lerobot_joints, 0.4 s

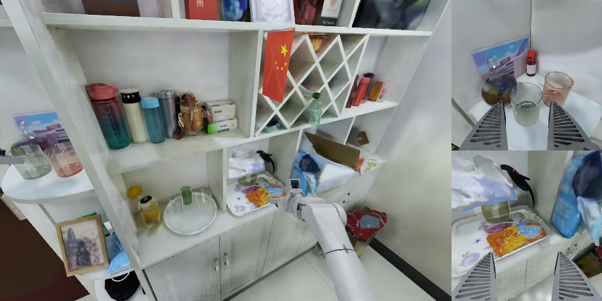R joints -68 0 0 -102 -1 -54 -1, 522 -242 143, 77 -3 -64, -2 -100 2, 119. L joints 144 75 -86 -72 -53 26 -65, 326 634 512, 78 -32 -54, -38 -93 0, 90. Base. Camera -104 27 788, 86 0 -51, 0 -100 0
{"right_j1.pos": -68.3, "right_j2.pos": 0.0, "right_j3.pos": 0.2, "right_j4.pos": -102.0, "right_j5.pos": -0.8, "right_j6.pos": -53.5, "right_j7.pos": -0.9, "right_grip.pos": 99, "left_j1.pos": 144.2, "left_j2.pos": 75.0, "left_j3.pos": -86.1, "left_j4.pos": -71.8, "left_j5.pos": -52.6, "left_j6.pos": 26.0, "left_j7.pos": -65.2, "left_grip.pos": 75, "forward.pos": 0.0, "left.pos": 0.0, "turn_left.pos": 0.0}

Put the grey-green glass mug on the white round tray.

{"right_j1.pos": -68.3, "right_j2.pos": 0.0, "right_j3.pos": 0.2, "right_j4.pos": -102.0, "right_j5.pos": -0.8, "right_j6.pos": -53.5, "right_j7.pos": -0.9, "right_grip.pos": 99, "left_j1.pos": 143.8, "left_j2.pos": 77.1, "left_j3.pos": -83.4, "left_j4.pos": -70.8, "left_j5.pos": -54.4, "left_j6.pos": 24.6, "left_j7.pos": -63.0, "left_grip.pos": 76, "forward.pos": 0.0, "left.pos": 0.0, "turn_left.pos": 0.0}
